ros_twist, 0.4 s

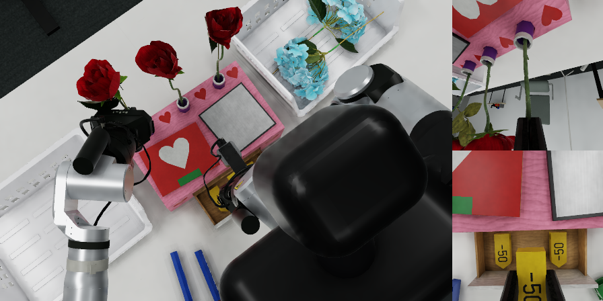R 211 -1 110, 31 -1 -95, -3 -100 0, 28. L 459 104 246, 48 -50 -73, 63 77 -11, 4. Camera 104 121 1354, 15 -11 -98, -60 -80 0

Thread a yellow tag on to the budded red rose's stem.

right_twist: {linear: {x: 0.072, y: 0.024, z: 0.115}, angular: {x: 0.51, y: -0.17, z: -0.17}}
right_gripper: {position: 0.000}
left_twist: {linear: {x: 0.008, y: 0.009, z: 0.111}, angular: {x: -0.01, y: 0.00, z: 0.00}}
left_gripper: {position: 0.000}
